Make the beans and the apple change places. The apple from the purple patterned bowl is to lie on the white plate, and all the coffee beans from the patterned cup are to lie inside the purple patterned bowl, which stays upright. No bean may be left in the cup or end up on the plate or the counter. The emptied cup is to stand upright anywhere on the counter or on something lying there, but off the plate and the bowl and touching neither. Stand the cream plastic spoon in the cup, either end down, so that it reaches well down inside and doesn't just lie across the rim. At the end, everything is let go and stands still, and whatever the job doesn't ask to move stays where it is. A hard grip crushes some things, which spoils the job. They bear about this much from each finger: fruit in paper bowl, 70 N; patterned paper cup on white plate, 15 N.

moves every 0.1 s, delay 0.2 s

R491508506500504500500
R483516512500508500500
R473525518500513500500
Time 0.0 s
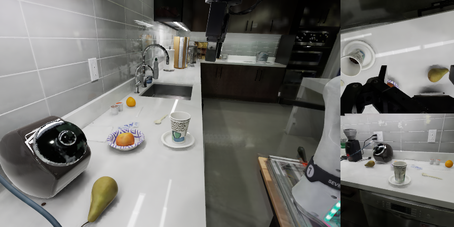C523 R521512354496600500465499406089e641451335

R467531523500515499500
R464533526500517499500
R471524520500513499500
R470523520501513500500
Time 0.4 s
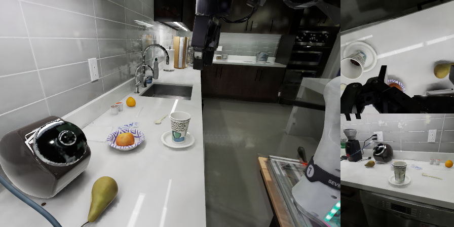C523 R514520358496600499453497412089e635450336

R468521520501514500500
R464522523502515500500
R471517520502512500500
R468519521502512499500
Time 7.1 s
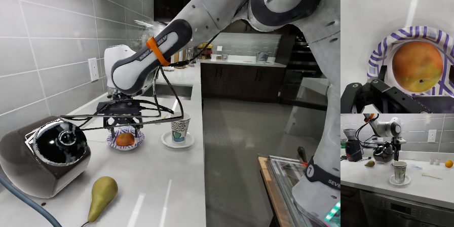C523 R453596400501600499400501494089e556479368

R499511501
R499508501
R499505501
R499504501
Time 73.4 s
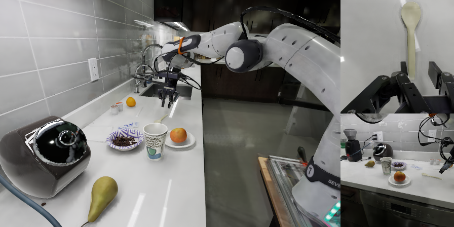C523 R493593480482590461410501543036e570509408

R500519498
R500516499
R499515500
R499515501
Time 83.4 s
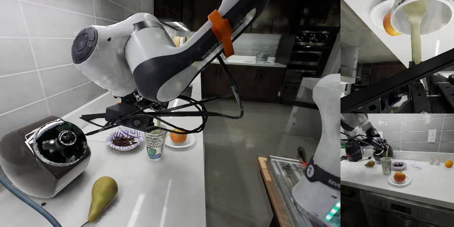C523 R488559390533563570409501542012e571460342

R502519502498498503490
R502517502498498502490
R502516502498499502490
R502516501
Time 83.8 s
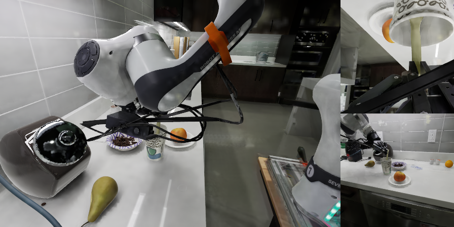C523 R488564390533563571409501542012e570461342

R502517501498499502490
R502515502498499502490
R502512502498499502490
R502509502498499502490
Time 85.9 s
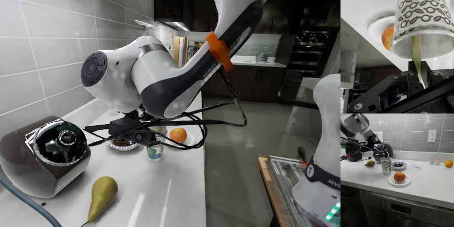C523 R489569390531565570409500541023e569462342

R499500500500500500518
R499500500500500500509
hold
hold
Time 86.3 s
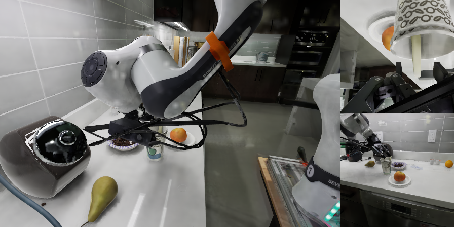C523 R489569390531565570409500541051e569462342

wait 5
R497493495
R495486490
R491471481
R490458474
R491448471
R493444469
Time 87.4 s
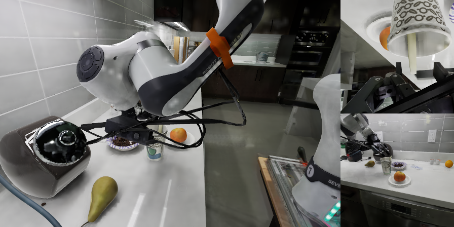C523 R486564387529565570408497540051e570461342

R497453474498501497500
R499462479498501496500
R503478486497502496500
R505490491498502495500
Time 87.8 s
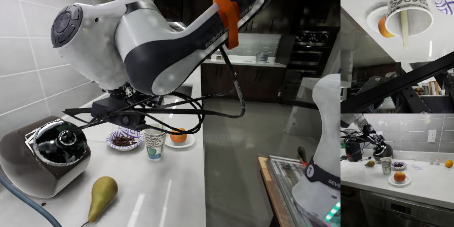C523 R482549381527564572408495539051e573459340

R506497493498502495500
R507499494498502495500
R506499493498501496500
R506500493498501496500
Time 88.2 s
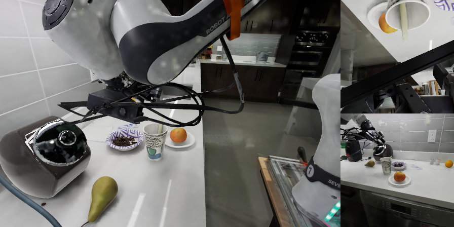C523 R482546380528564571408496540051e573459340

R504499494498501497500
R502499496
hold
hold
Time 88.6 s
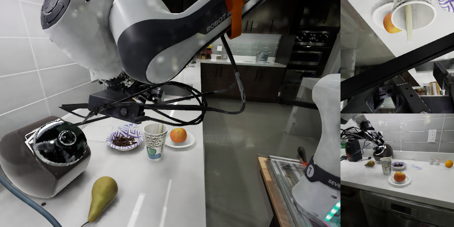C523 R483546378530565570409499540051e573459340

R499501502
R499502501
R499502500
hold
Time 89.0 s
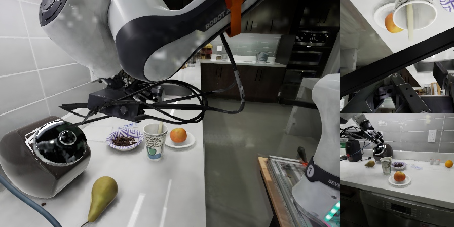C523 R483546378531565570409500541051e573459339

hold
hold
hold
hold
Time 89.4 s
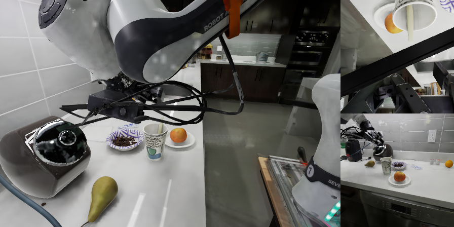C523 R483546378531565570409500541051e573459339

hold
hold
hold
hold
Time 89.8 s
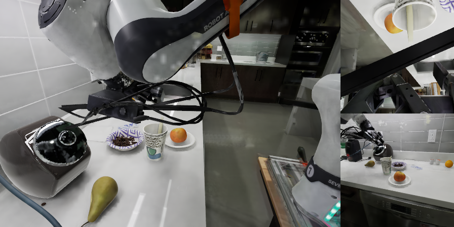C523 R483546378531565570409500541051e573459339

hold
hold
hold
hold
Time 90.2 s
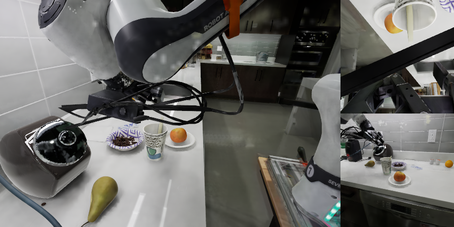C523 R483546378531565570409500541051e573459339

hold
hold
hold
hold
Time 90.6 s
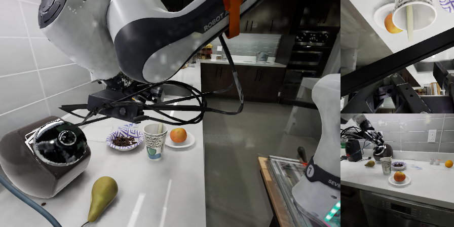C523 R483546378531565570409500541051e573459339

done
